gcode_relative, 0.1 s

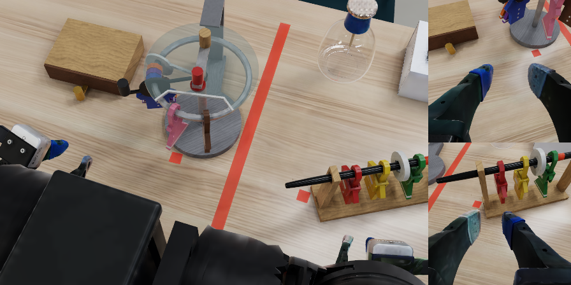R 193 -191 140, 88 21 -42, 23 -97 -1, 19. L 196 203 138, 87 -25 -42, -28 -96 -1, 36. Camera -49 -77 800, 43 14 -89, 31 -95 0

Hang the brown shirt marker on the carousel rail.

T1 G91 G1 X-0.1 Y-0.4 Z-0.5 A-0.1 B0.0 C0.1 S19.8
T2 G91 G1 X0.0 Y0.0 Z0.0 A0.0 B0.0 C0.0 S38.2
